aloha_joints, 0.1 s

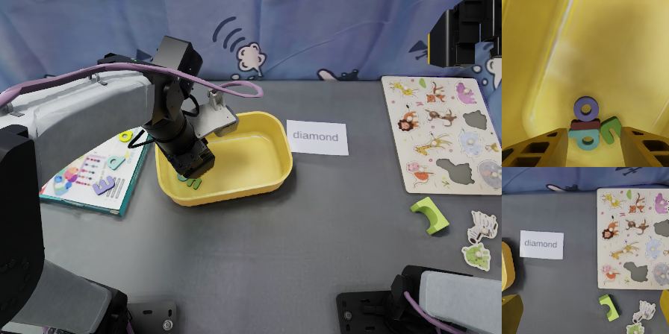R joints -12 76 97 -83 -6 -10, 273 -272 310, 47 0 -88, -1 -100 0, 94. L joints -21 92 56 -44 8 35, 274 103 57, 10 -18 -98, -83 -55 2, 37. Camera -25 33 625, 44 -5 -90, -5 -100 3
[-0.360, 1.610, 0.978, -0.776, 0.137, 0.610, 0.39, -0.214, 1.335, 1.686, -1.446, -0.096, -0.176, 1.00]

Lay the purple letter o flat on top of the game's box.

[-0.363, 1.664, 0.944, -0.670, 0.119, 0.585, 0.39, -0.214, 1.335, 1.686, -1.446, -0.096, -0.176, 1.00]
